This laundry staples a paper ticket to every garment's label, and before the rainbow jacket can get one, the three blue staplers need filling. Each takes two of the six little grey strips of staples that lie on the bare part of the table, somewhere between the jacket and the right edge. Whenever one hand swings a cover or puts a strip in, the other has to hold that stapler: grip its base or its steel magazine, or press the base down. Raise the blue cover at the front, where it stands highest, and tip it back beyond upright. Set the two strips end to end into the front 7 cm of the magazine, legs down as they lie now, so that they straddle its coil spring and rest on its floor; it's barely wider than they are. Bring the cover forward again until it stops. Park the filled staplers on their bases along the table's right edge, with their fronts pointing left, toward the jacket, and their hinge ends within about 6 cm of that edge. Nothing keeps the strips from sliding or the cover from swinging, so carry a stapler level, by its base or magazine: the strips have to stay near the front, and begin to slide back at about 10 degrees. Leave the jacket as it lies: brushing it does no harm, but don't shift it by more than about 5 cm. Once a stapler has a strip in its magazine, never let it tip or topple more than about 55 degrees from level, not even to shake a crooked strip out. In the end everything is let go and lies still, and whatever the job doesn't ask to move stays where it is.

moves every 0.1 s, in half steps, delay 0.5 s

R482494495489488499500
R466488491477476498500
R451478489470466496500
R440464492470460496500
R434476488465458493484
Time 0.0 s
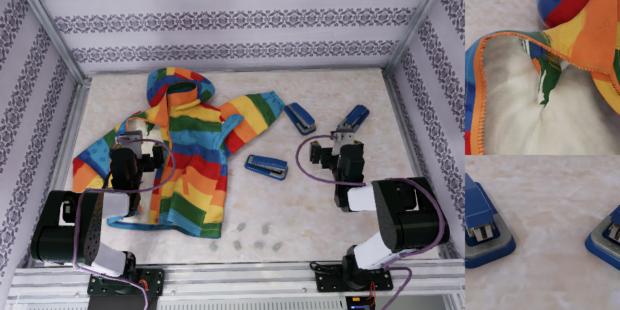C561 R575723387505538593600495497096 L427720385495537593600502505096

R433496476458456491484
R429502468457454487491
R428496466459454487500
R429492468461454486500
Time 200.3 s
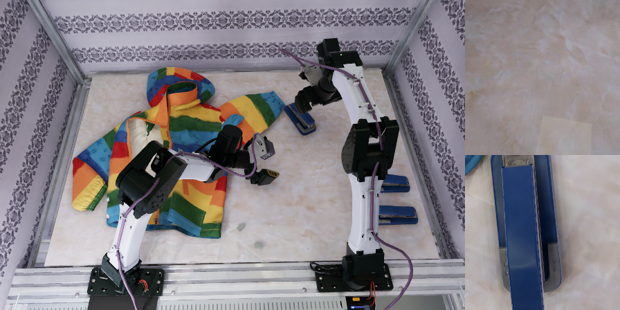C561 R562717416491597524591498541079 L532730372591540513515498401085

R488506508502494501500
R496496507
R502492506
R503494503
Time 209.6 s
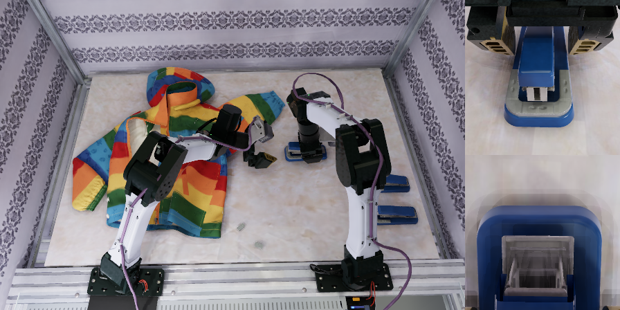C561 R563741386524597498504497400056 L532729384592539503504498400085

R518488489500500494490
R516488489500500494490
R516488489498500492490
R516488489498500492490
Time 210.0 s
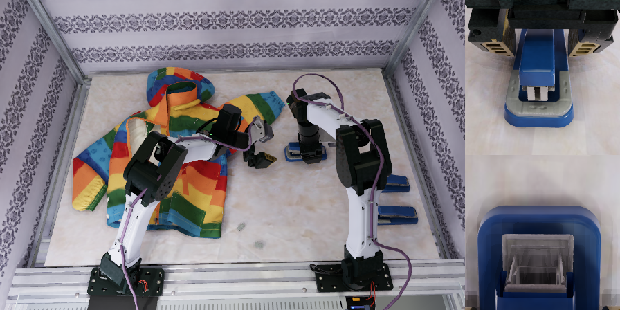C561 R563741386524597499504498400055 L532729384592539503504498400085

R516488489498500492490
R518488489498500492490
R516488489498500494490
R516488489498500494490
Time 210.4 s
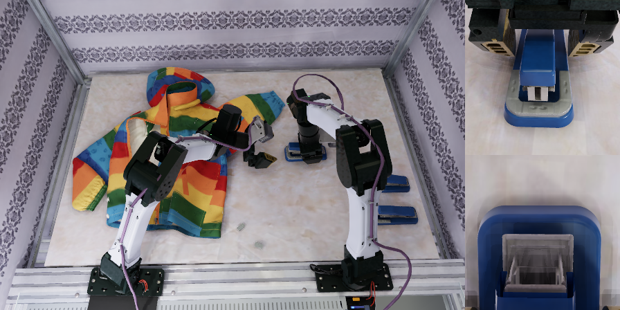C561 R563741386524597499504498400055 L532729384592539503504498400085

R516488489498500494490
R514488490496500495490
R510488491
R506488492
R502490493
R501490496
R498492501
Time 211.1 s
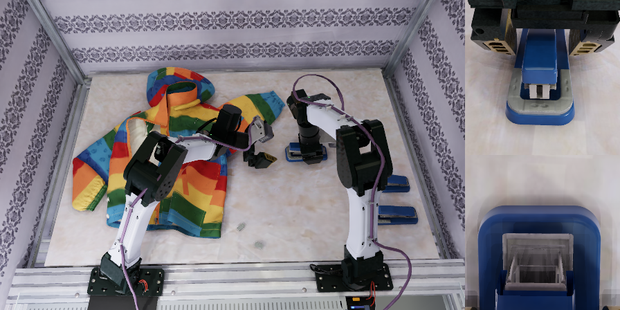C561 R564741386526596500504499400055 L532729384592539503504498400085

R497492503
R493492506
R494492508
R494494508
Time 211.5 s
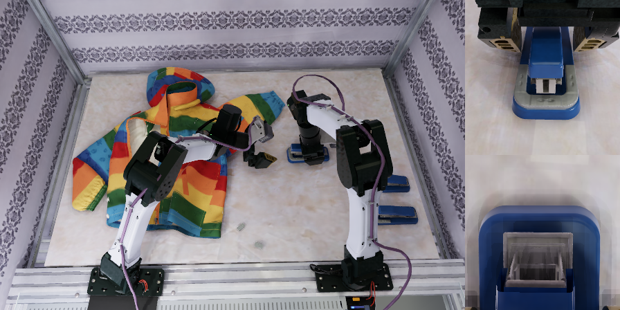C561 R565741385528596498504496400055 L532729384592539503504498400085

R494494510
R494492510
R494492510
R494492508
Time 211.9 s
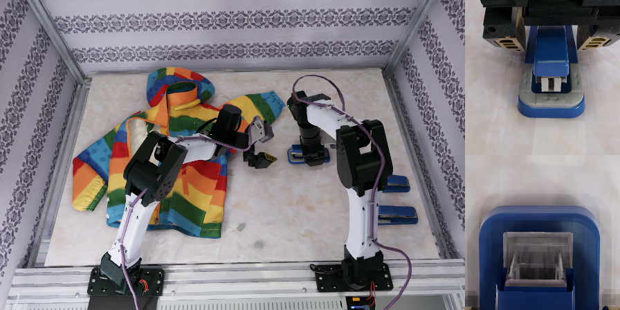C561 R565740384529596497504496400055 L532729384592539503504498400085

R494492508
R494494508505500503522
R496496507503500503522
R497500505502500501516
R498506501
R499512496
R499514496
R499512496
R499512496
